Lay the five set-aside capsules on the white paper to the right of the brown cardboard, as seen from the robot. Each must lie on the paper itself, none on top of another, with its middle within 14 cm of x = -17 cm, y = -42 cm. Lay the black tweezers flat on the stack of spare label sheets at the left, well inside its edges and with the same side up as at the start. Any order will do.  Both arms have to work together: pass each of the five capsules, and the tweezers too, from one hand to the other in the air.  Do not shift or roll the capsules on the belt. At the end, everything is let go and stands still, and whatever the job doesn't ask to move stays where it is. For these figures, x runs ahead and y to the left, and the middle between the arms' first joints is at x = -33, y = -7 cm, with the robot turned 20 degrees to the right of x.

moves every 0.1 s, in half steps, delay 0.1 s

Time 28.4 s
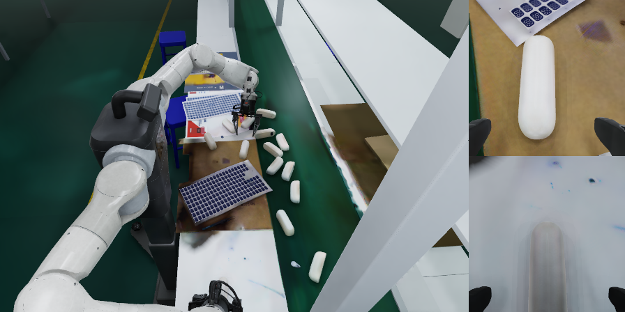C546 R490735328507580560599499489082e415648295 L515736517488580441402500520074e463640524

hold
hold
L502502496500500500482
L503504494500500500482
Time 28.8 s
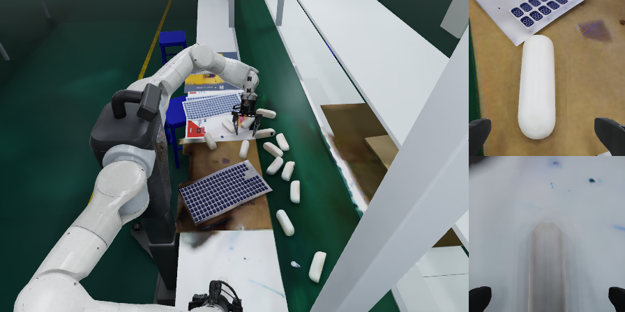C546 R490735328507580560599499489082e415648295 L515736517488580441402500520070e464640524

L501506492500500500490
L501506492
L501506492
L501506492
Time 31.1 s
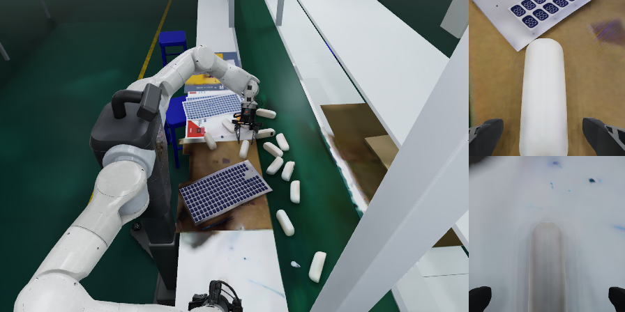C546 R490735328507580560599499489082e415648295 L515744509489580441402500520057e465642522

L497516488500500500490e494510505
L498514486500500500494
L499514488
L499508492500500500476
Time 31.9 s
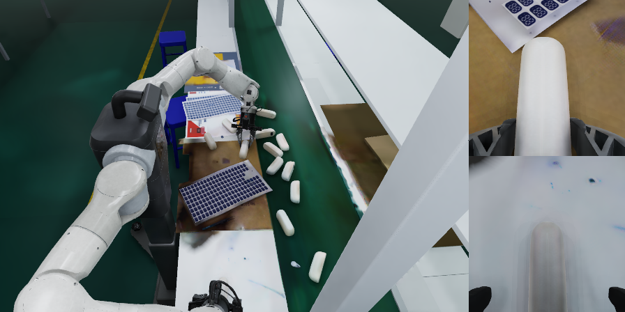C546 R490735328507580560599499489082e415648295 L514747507488580442402500520034e465642523

L500472500498500500490
L502470500
L502470500
L502472500
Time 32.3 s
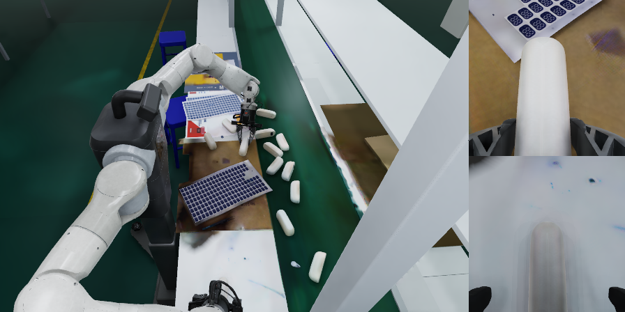C546 R490735328507580560599499489082e415648295 L514741507487580441402500521034e463640524

L502472500
L500472500
L502472500
L500484500
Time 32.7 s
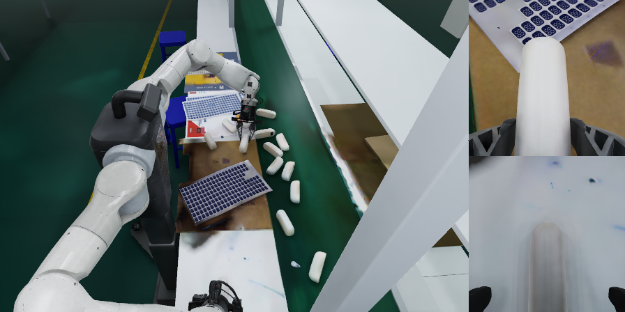C546 R490735328507580560599499489082e415648295 L514736507487580441402500521034e461638524

L500494500e489502507
Le491504507
hold
hold
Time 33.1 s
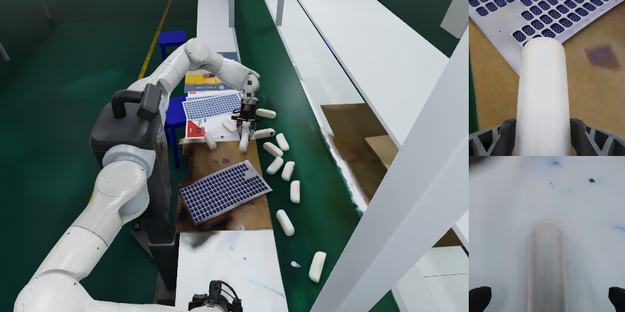C546 R490735328507580560599499489082e415648295 L514735507488580441402500520034e460637525

hold
L509496487500498498490e498498500
L525492453496494496490e504494498
L548484406491492493490e511488491
L559476364487490491490e517484486
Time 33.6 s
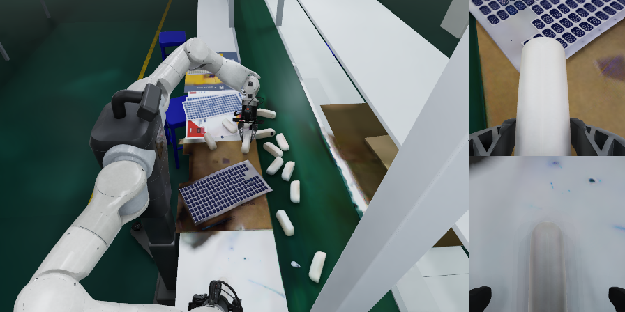C546 R490735328507580560599499489082e415648295 L518735500491579439401502517034e460636525

L560466334487488489490e520480484
L547462315489486491490e520476480
L530460305491488493490e524474477
L507462312495492493490e523474473
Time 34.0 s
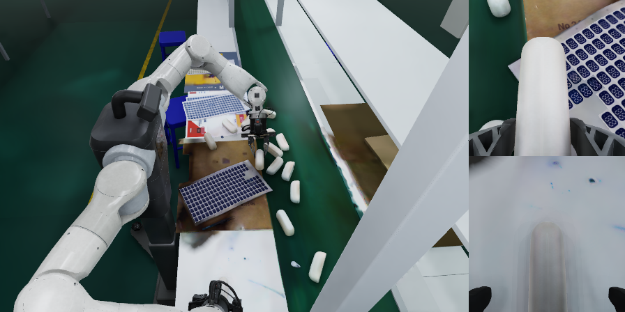C546 R490735328507580560599499489082e415648295 L531727462505574433401510503034e465631520

L484466325501494492490e523472473
L463470347507498491490e519472474
L447476371509500491490e517476476
L440482398511502491490e513478476
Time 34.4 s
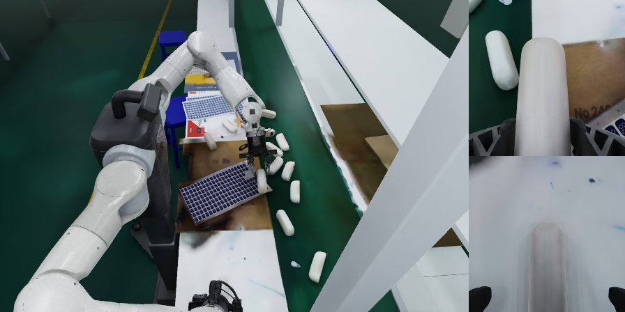C546 R490735328507580560599499489082e415648295 L526722430514576437401517499034e469626515

L441486426511504491490e512480481
L454488449509506491490e508486485
L473494471506504495490e505492491
L488496487e502496496
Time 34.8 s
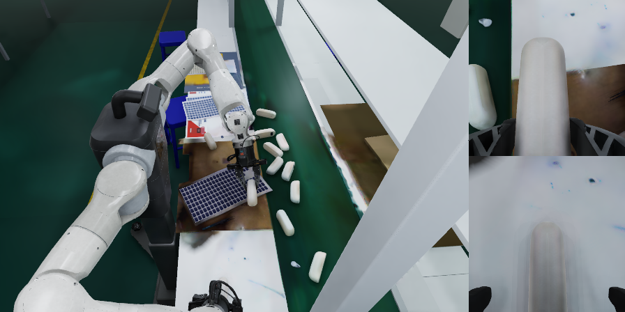C546 R490735328507580560599499489082e415648295 L517720419516580442403522503034e471623512

L500496498
L502498500
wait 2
R511498509e510500497
R538494530498498498500e531498492
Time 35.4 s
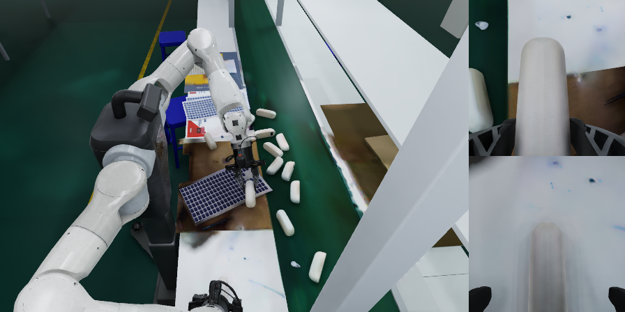C546 R491735328507580560599500489082e418648294 L517720419516580442403522503034e471623512

R570490567493496495500e561498489
R589486607493492493500e585502490
R593484646495490491500e606510494
R585484678496490486500e615522503
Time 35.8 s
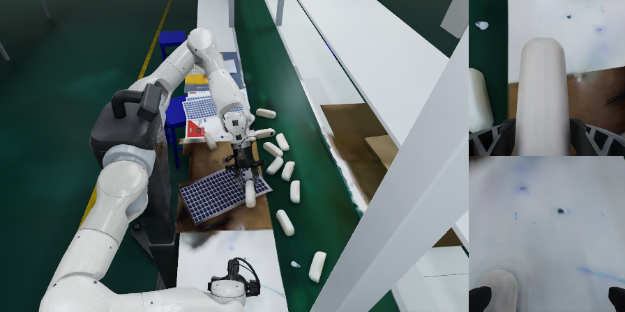C546 R508733348510583555599494491082e433649293 L517720419516580442403522503034e471623512

R563480700500488486500e616538515
R538472709504490485500e614550525
R517464701508492485500e601558535
R496458682511492489500e585562539
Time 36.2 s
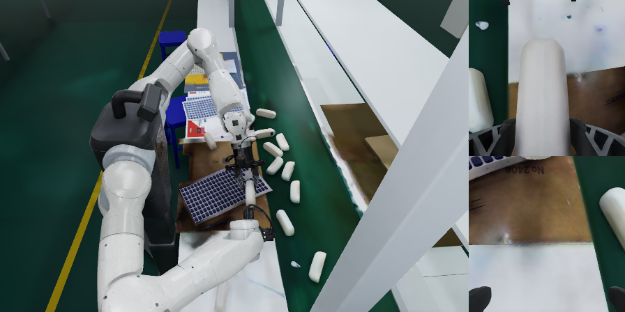C546 R519727388516581557598483496082e454657297 L517720419516580442403522503034e471623512

R487456648511496491500e565558539
R486462608511498491500e544546533
R487476564507498495500e522530520
R493490525e509512509
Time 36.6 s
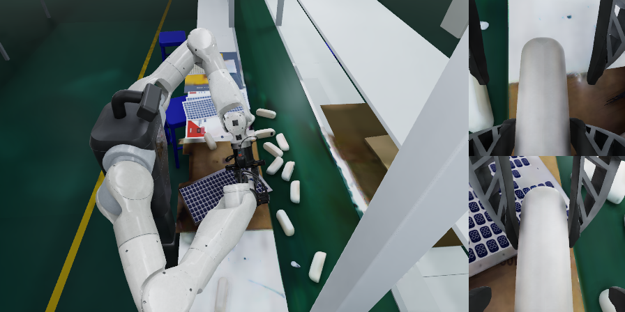C546 R517720411519576562597477497082e465666303 L517720419516580442403522503034e471623512

R499496506
hold
hold
hold
R500498500500500500460
